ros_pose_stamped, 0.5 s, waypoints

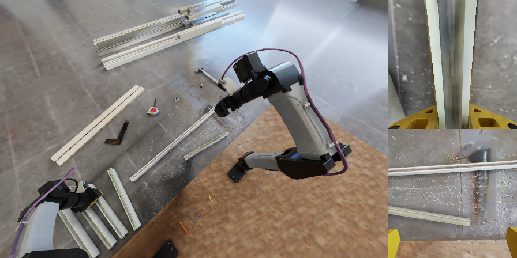R 269 -361 314, 44 -1 -90, -3 -100 0, 92. L 432 397 28, 0 3 -100, 14 -99 -3, 18. Camera 128 -32 729, 32 -30 -90, -68 -74 0
right_pose: {position: {x: 0.2689, y: -0.3607, z: 0.3140}, orientation: {x: 0.974, y: -0.013, z: 0.227, w: 0.004}}
right_gripper: {position: 0.0919}
left_pose: {position: {x: 0.4317, y: 0.3970, z: 0.0284}, orientation: {x: -0.997, y: -0.070, z: -0.001, w: 0.013}}
left_gripper: {position: 0.0183}

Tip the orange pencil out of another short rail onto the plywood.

right_pose: {position: {x: 0.2690, y: -0.3607, z: 0.3138}, orientation: {x: 0.974, y: -0.013, z: 0.227, w: 0.004}}
right_gripper: {position: 0.0927}
left_pose: {position: {x: 0.4313, y: 0.3972, z: 0.0185}, orientation: {x: -0.998, y: -0.070, z: 0.008, w: 0.004}}
left_gripper: {position: 0.0399}
